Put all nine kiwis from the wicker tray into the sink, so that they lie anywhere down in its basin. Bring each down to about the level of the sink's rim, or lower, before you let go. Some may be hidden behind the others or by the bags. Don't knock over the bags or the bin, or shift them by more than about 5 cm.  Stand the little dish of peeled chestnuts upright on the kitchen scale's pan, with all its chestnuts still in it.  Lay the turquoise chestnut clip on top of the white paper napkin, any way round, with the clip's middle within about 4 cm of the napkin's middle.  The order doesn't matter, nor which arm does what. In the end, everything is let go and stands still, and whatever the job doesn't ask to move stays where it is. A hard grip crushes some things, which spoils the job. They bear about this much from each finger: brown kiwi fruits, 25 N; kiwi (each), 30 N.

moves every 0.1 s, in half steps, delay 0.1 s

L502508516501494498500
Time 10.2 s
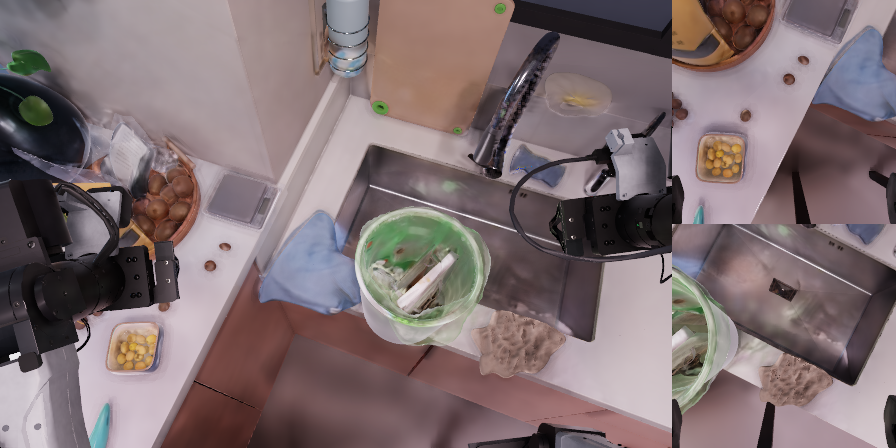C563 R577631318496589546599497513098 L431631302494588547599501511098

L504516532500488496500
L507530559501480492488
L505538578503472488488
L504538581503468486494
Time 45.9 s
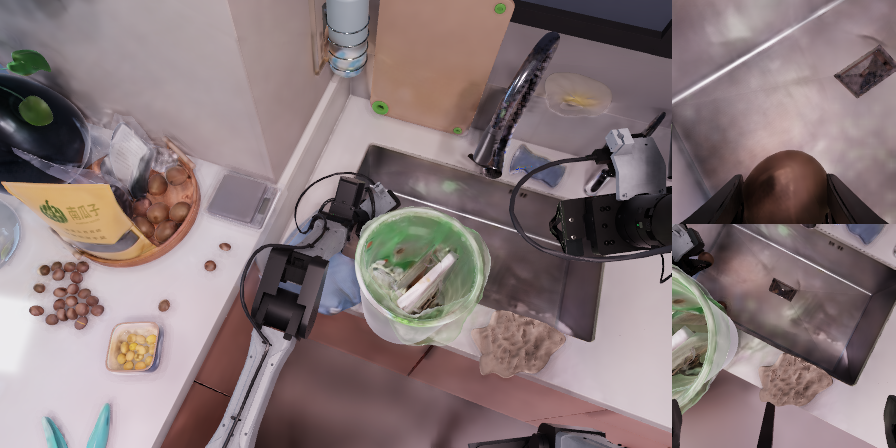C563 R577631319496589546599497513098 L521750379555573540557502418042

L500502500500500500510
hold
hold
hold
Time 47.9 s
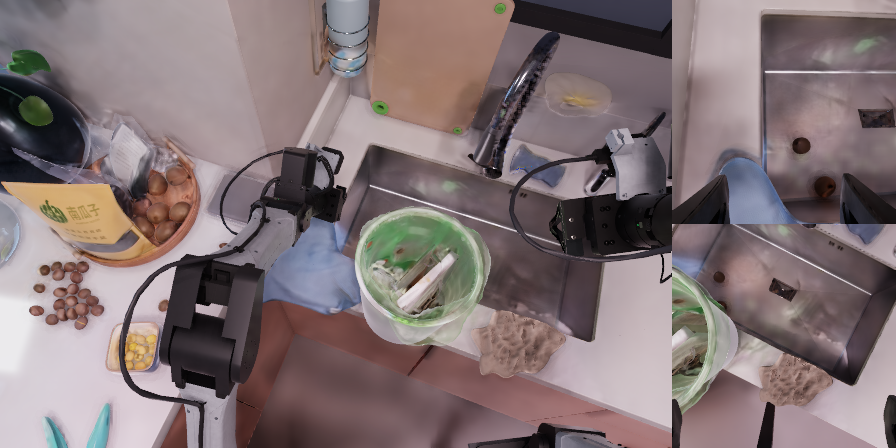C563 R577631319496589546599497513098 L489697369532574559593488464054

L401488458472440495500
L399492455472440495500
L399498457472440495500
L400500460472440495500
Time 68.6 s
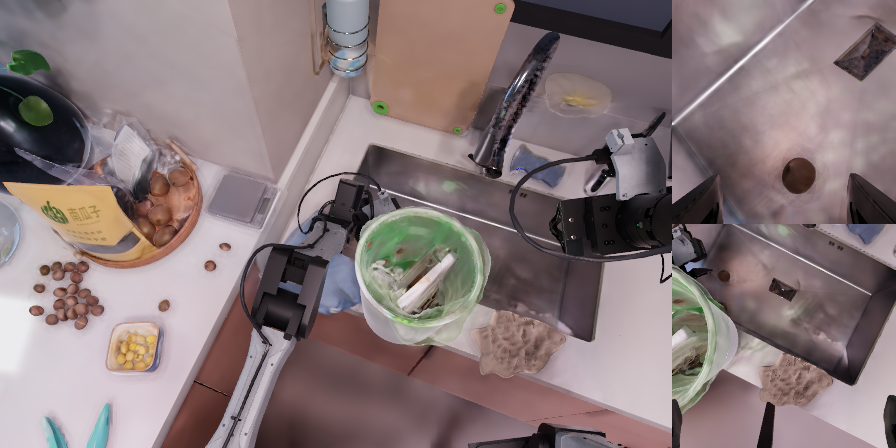C563 R577631319496589546599497513098 L521751378555573539544514411061

L482416508502496501500
L473382508501494503500
L444368495497484507500
L419370487495474513500
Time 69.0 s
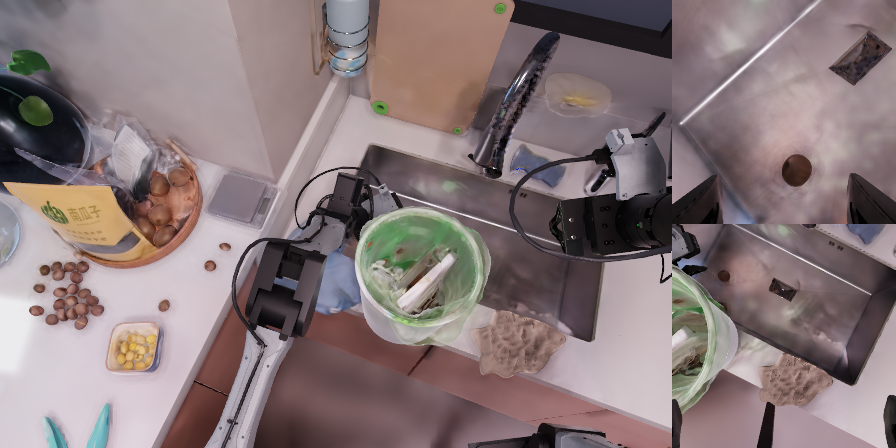C563 R577631319496589546599497513098 L520740377555574539545514412061

L396392469490466520500
L387414459484460524500
L384430451481456525500
L382434446479456526500
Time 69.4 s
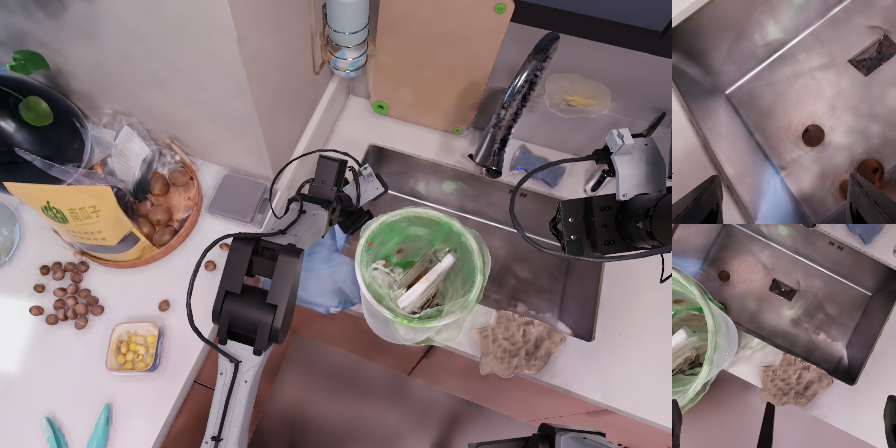C563 R577631319496589546599497513098 L506719373543578545556516419061

L378432444479454526500
L375428445481454527500
L371428446480454529500
L370432443478452528500
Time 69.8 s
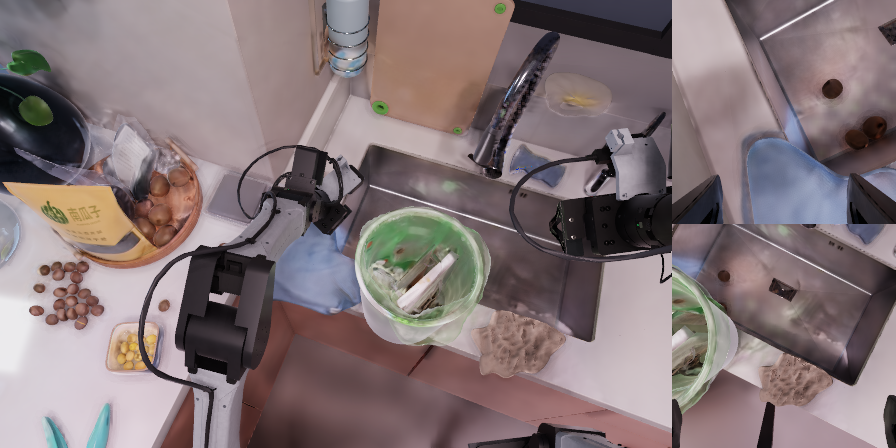C563 R577631319496589546599497513098 L492707367527584547569517430061

L368436442475452529500
L365440439471452529500
L362442442471452529500
L360432452473450530500
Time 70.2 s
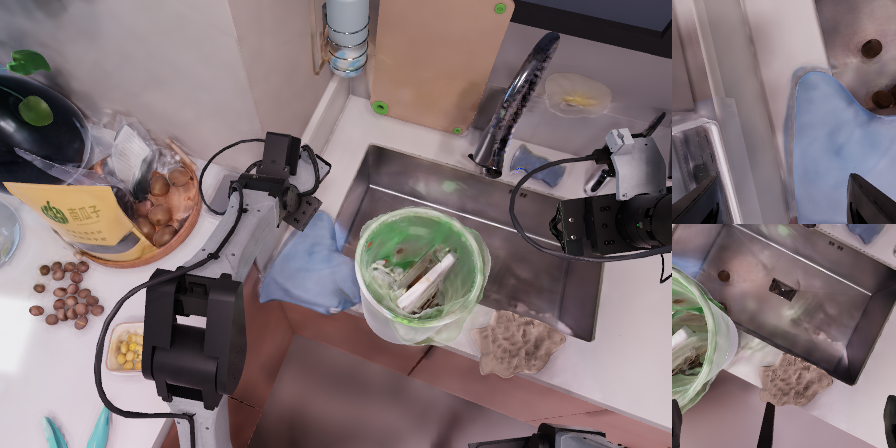C563 R577631319496589546599497513098 L471693361505590543582521447061

L369440460476456527496
L382450465479462524500
L393464465480466522500
L422480469482476519500
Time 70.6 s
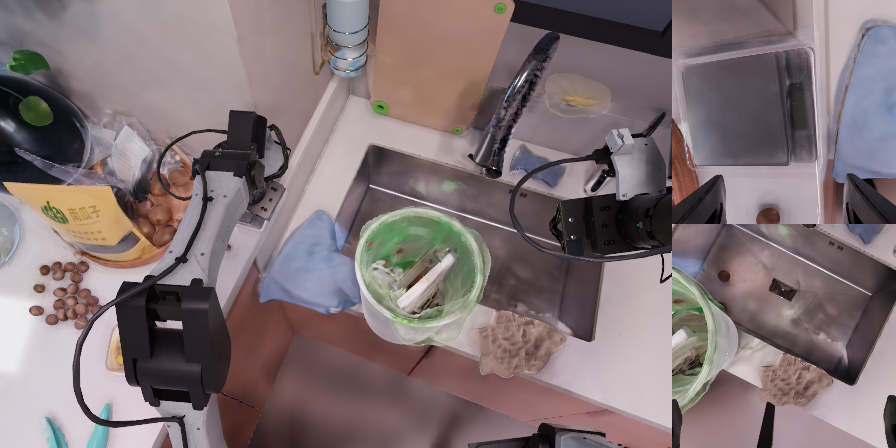C563 R577631319496589546599497513098 L453683358487592536589527463057

L424490476482478517500
L416500479481478516500
L401506484480474518500
L417518486481478516500
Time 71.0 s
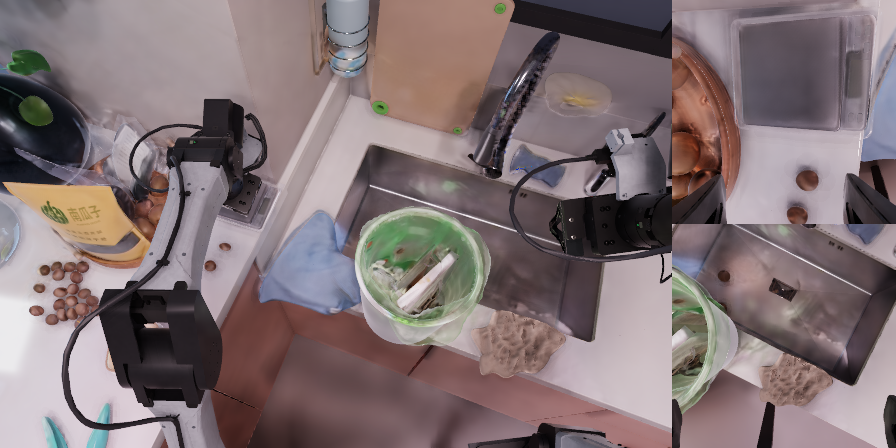C563 R577631319496589546599497513098 L442677357478592532591531472057

L418532484479480515500
L418538484477480514500
L411534490480480513500
L422532490482482512500
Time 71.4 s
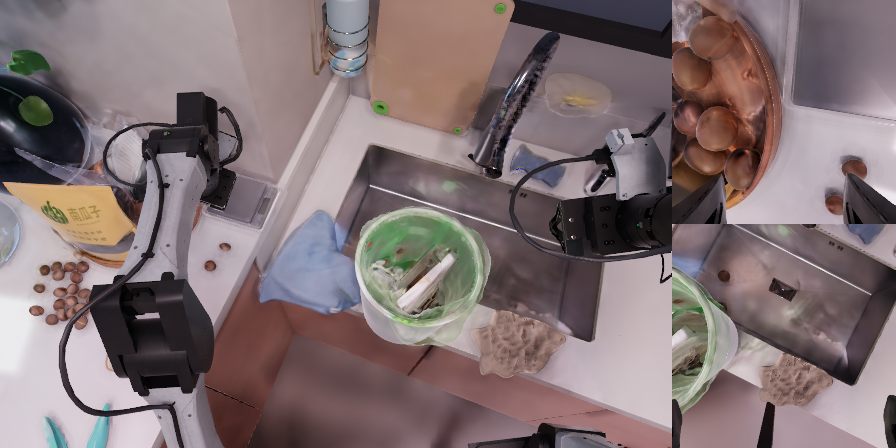C563 R577631319496589546599497513098 L430677357470592526592535480057

L428532486480484511500
L442532488481488510500
L449534492483490510500
L455536488484490508500
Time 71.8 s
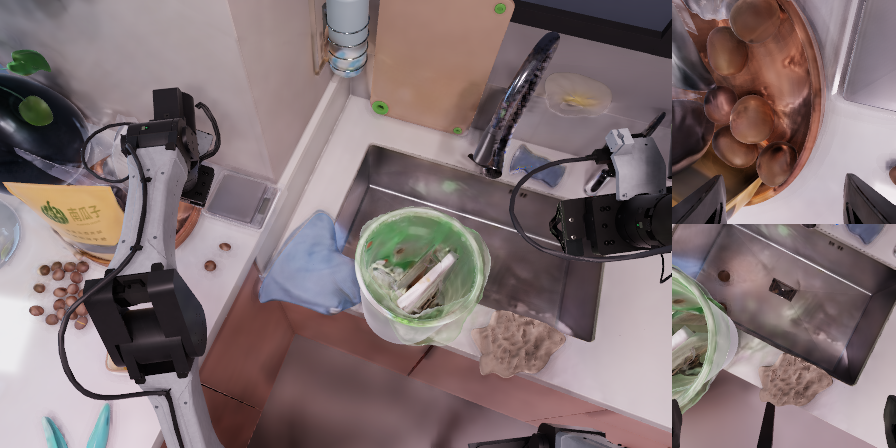C563 R577631319496589546599497513098 L420678357466591521592538486057

L458534487484492508500
L461532489484492507500
L465530490484494507500
L470530490484494507500
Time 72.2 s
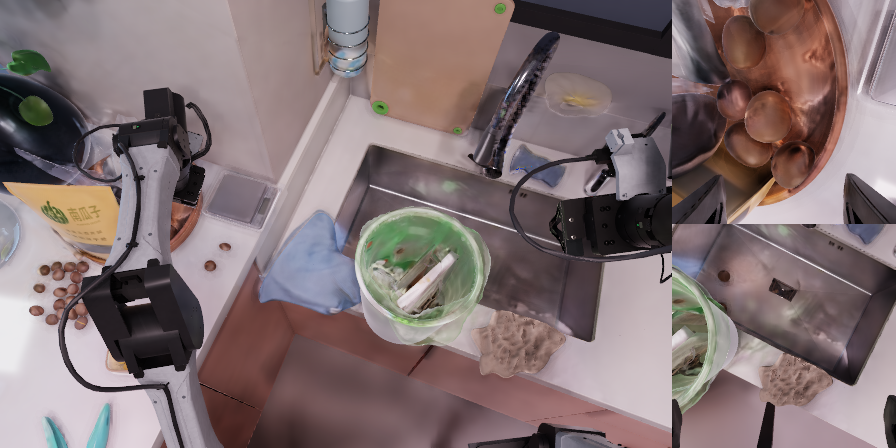C563 R577631319496589546599497513098 L415679358463591519591539489057

L470532488484494507500
L471532486484494507500
L476532486485496505500
L479530487485496505500
